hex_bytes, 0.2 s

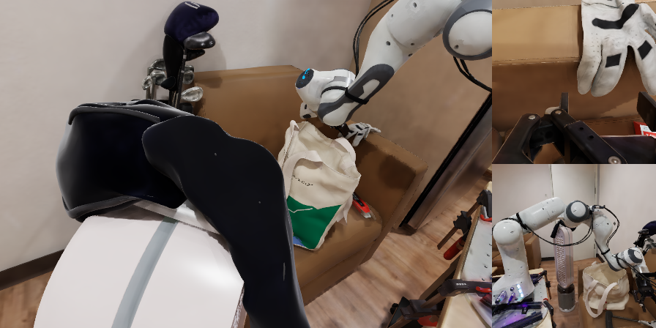R 430 471 920, 65 68 33, 45 0 -89, 71. Camera 482, 5 59 80, 100 -9 0

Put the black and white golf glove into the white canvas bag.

8128088B08187F67DC32D
